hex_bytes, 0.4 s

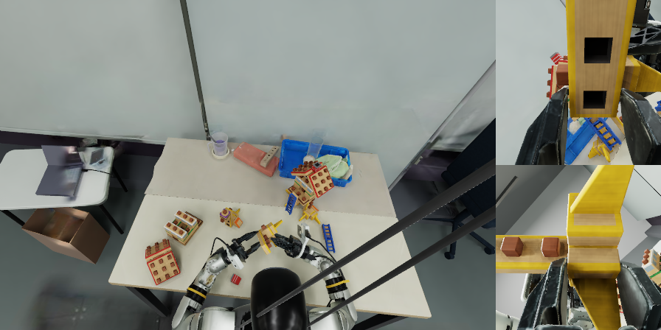R 110 803 370, -90 -36 23, -9 69 72, 31. L 59 799 368, 84 -35 42, 54 62 -57, 31. Camera 1016, 2 75 66, 100 -3 0

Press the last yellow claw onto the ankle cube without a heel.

7D38257DD7D282182DFFF8127B480683F804819FFF
